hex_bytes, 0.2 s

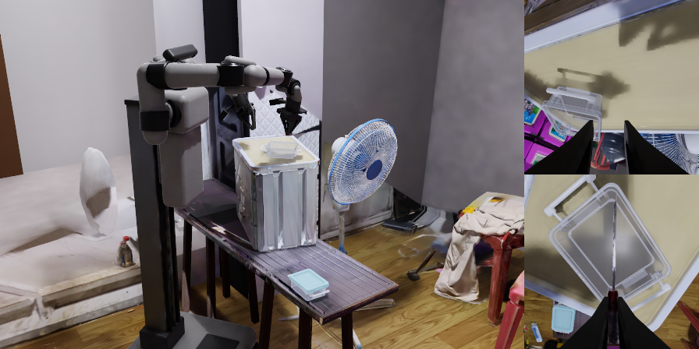R 99 536 1939, -13 98 14, 75 1 66, 8. L -38 546 2050, 41 89 -21, 15 16 98, 25. Camera 993, 0 34 94, 100 0 0

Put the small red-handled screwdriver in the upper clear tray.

7FE804802800800800FFF800800800800800800B6C
